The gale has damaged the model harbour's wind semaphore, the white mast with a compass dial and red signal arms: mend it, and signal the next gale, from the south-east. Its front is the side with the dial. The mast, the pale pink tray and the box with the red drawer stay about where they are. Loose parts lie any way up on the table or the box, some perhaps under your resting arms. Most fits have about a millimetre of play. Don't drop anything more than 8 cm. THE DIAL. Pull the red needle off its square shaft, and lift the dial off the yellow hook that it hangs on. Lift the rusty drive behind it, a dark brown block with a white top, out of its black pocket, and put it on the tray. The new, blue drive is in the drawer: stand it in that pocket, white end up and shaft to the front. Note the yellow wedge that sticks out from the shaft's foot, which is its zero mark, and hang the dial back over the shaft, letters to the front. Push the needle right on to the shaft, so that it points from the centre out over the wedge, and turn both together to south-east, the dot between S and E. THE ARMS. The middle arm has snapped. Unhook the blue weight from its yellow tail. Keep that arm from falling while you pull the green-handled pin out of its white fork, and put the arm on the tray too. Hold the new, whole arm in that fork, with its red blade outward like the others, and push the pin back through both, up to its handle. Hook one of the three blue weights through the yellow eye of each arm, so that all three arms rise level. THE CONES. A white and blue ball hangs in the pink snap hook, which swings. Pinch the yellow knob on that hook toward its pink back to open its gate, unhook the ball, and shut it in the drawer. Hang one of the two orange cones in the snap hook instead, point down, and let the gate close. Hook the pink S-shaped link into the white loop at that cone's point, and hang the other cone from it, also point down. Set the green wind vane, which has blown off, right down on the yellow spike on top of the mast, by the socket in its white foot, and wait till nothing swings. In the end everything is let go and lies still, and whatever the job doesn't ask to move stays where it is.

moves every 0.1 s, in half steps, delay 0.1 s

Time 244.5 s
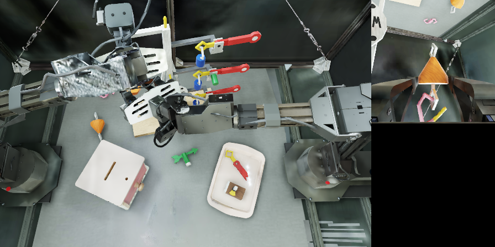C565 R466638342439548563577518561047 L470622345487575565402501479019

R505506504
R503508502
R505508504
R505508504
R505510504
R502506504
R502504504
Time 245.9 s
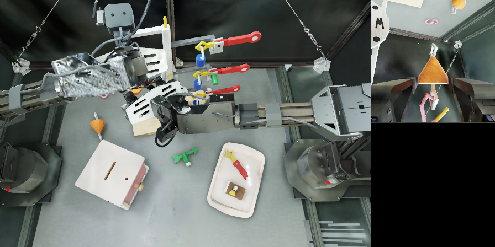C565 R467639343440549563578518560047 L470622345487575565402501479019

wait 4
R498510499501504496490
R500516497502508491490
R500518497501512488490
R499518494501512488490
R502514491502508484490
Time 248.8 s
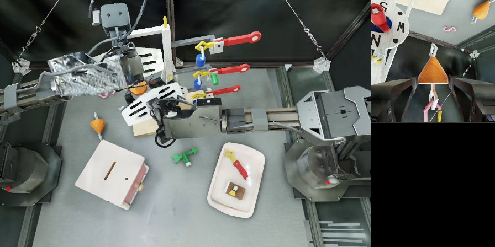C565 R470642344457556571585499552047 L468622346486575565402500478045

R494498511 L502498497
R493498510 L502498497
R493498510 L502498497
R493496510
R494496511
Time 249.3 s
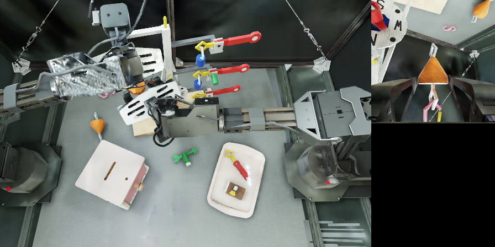C565 R468642345457556571585499552047 L468622346486575565402500478045

R494498508
R497498508
R496496505
R499498504
R499498504
R499498504
R499498504
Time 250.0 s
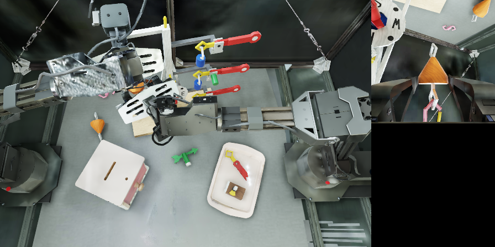C565 R468642346457556571585499552047 L468622345486575565402500479045

hold
R499496502
hold
hold
R500498500500500500516 L508488486
R500498500500500500516 L514474475500500503500
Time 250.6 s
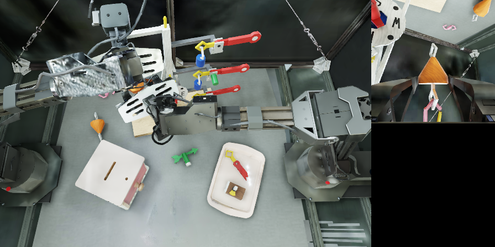C565 R468642346457556571585499552050 L468621345487575565402502478045

R500498500499500502512 L509466464498502503492
L501464463493504500492
R504494498 L483482472483508499495
R510486497 L470506480473514499500
R520474480 L449516481464514495500
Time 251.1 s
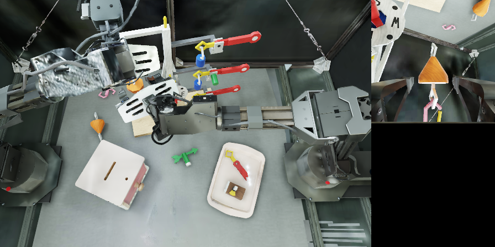C565 R468642346457556571585499552062 L466614337491580559401502484037

R530460460 L434524488456512492500
R544456456500500500500 L416546501452498486500
R551460453498502499500 L403566515449484484500
R573462477497508498500 L412592533457466487500
R592464497495512496500 L428610545463454492500
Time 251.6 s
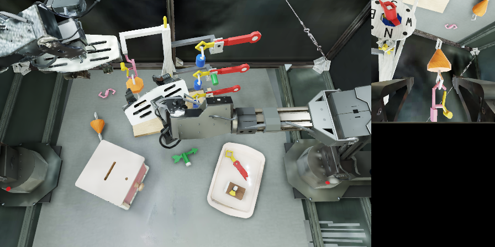C565 R477634341459556572587499550062 L448622339501595531403508477037

R616460510491518498500 L450628552470452500500
R629458515490524500500 L464638558474452508500
R640456524484534511500 L474640561477456507500
R645454527480540520500 L480640563478458509500
R645454535476546532500 L481640561481460505500
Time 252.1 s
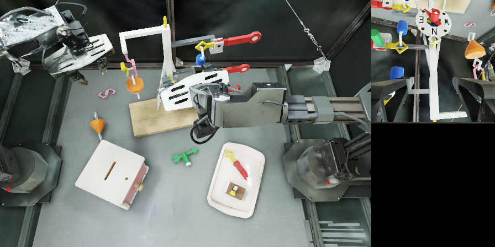C565 R504622345470561573595508531062 L440647353493599514417502444037

R642454538475552539500 L482640559482462504500
R640458544476556545500 L484640558484462501500
R638464547479560547500 L482638559484460498500
R636474556486560542500 L484638558486458495500
R635482560493560535500 L482638557488458493500
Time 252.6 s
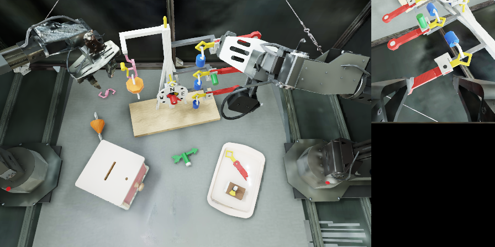C565 R536610355479564574588545486062 L437674367493600504436499423037

R634502565499554517500 L484622551493460490500
R634516569503546500500 L486606545495464486500
R631536569504536475500 L490570523496476492500
R629550568503530457500 L492540504494488498500
R620566564496520439500 L493522492492496501500
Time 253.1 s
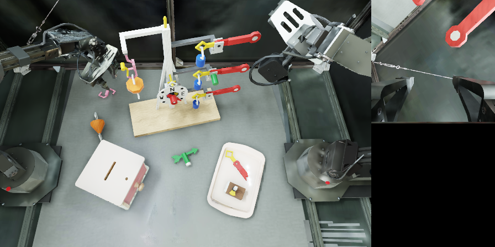C565 R567611370507561579580544459062 L436690377501600503454503411037

R612574560490514430500 L494520488493496502500
R598568552486508432500 L494518491494496501500
R586558545484504438500 L494518491494498501500
R551538529489502462500 L496514492
R519526515495500481500 L495508496
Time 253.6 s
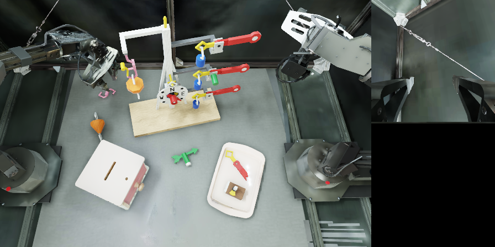C565 R589620381538556574587504452062 L436692376501600501455501411037

R499520504497498490500 L494506498
R496518502496498492500 L497504498
R496516502496498495500
R496516502496500495500
R496512502
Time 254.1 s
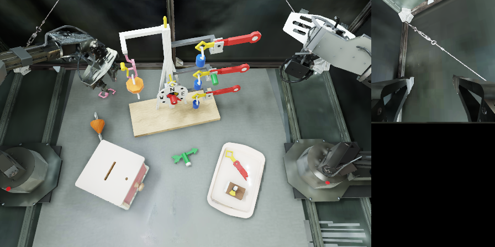C565 R589622381539555574588502452062 L435693376500600500455500411037

R494508501
R497504500
R498502499
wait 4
L500522500
L498544499
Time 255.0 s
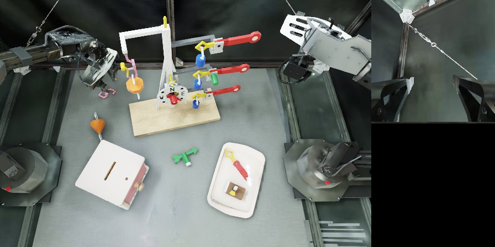C565 R589623382540555573588499452062 L435694376501600500455500411037

L498554499
L498552499
L499538502
L500528500
L499516502
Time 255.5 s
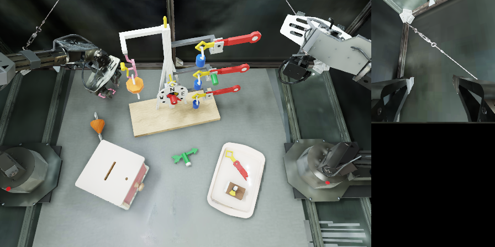C565 R589623382540555573588500452062 L435703376501600500455500411037

L500506500
L498504499
hold
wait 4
L499500502499500502469
L500500500499500502469
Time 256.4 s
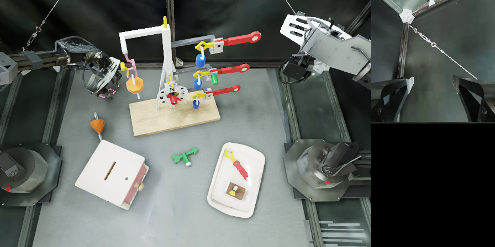C565 R589623382540555573588500452062 L435704376500600500455500411024

L499500502500500500482
L502500501500500500491
L500500500500500500491
L500500500500500500491
hold
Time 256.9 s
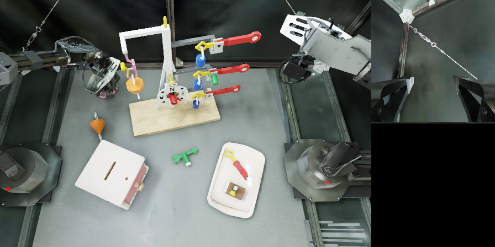C565 R589623381540555573588500452062 L435704376500600500455500411017

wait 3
L505470504501500498490
L511438508505500496490
L509428502512504501490
L503432490514510508490
L504450475519516515490
L505462466524520518490
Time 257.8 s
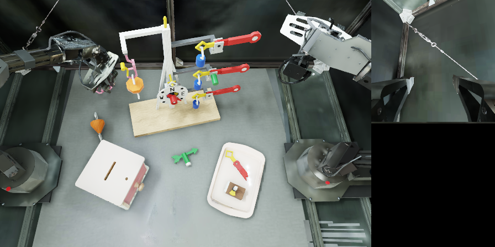C565 R589623381540555573588500452062 L434695374495600505451502413017

L504468455531528526490
L502468451535532529490
L504466448540538533490
L504466448542542534490
L506470449543544540490
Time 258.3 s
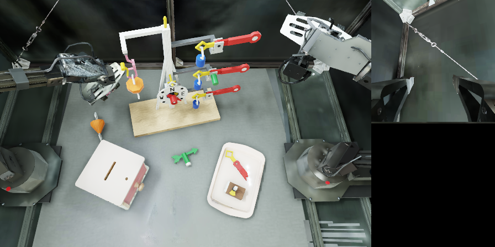C565 R589623381540555573588500452062 L435689364477591534431509428017

L508476453541542541490
L513472460544540541490
L516470462544538541490
L529464465545536540490
L540458467545534537490
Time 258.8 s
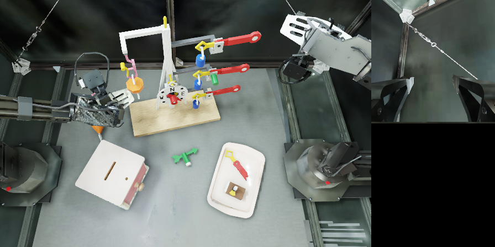C565 R589623381540555573588500452062 L439683354468566568412505453017

L549454469545534537490
L555452471547532538490
L566448472544532544490
L573446473541532551490
L574448476536526558490
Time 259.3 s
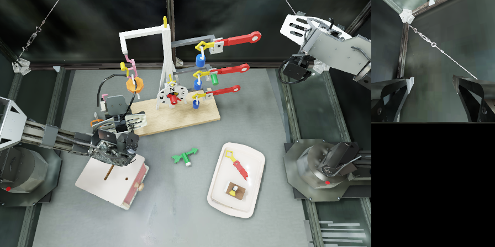C565 R589623381540555573588500452062 L450674348472530591404484475017

L571450479531522559490
L561458483526516555490
L552464487522512550490
L533476493515506529490
L519484495510504510490
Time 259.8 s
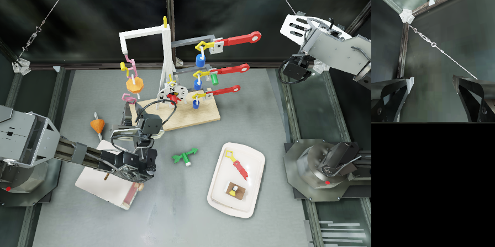C565 R589623381540555573588500452062 L462667346476502597416450480017

L509490494
L506492495
L506492495
L504490495
L504494495
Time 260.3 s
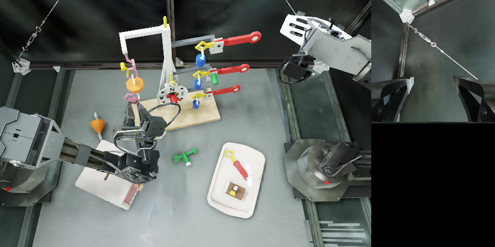C565 R589623381540555573588500452062 L463666346476500597416449480017

L502494497
L501496498
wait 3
L503498500500498497490
L504498501501498496490
L506502502502496494490
